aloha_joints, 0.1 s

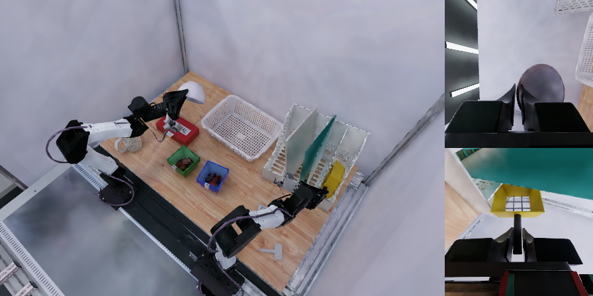R joints -18 91 48 22 -8 -98, 452 -461 179, 92 -15 -37, 38 3 92, 17. L joints -11 69 39 47 28 88, 385 184 372, 74 -62 25, 26 -8 -96, 6. Camera -169 -454 1235, 43 35 -84, 63 -78 0
[-0.183, 1.196, 0.681, 0.824, 0.492, 1.536, 0.08, -0.314, 1.593, 0.840, 0.377, -0.139, -1.710, 0.20]

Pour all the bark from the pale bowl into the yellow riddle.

[-0.183, 1.196, 0.681, 0.824, 0.492, 1.536, 0.00, -0.286, 1.690, 0.858, 0.511, -0.124, -1.701, 0.00]
